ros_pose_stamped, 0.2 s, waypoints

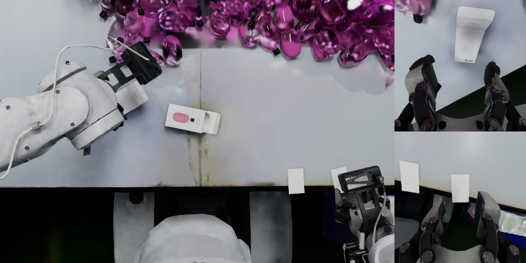R 108 -312 46, 38 9 -92, 24 -97 1, 48. L 298 180 86, -1 8 -100, -82 -57 -3, 71. Camera 328 -5 863, -12 1 -99, -1 -100 -1
right_pose: {position: {x: 0.1082, y: -0.3122, z: 0.0462}, orientation: {x: -0.972, y: -0.121, z: -0.198, w: 0.021}}
right_gripper: {position: 0.0480}
left_pose: {position: {x: 0.2978, y: 0.1800, z: 0.0860}, orientation: {x: -0.885, y: 0.465, z: 0.024, w: 0.032}}
left_gripper: {position: 0.0712}

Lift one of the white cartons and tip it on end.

right_pose: {position: {x: 0.0996, y: -0.3098, z: 0.0430}, orientation: {x: -0.975, y: -0.121, z: -0.187, w: 0.020}}
right_gripper: {position: 0.0481}
left_pose: {position: {x: 0.2983, y: 0.1732, z: 0.0809}, orientation: {x: -0.875, y: 0.479, z: 0.048, w: 0.041}}
left_gripper: {position: 0.0698}
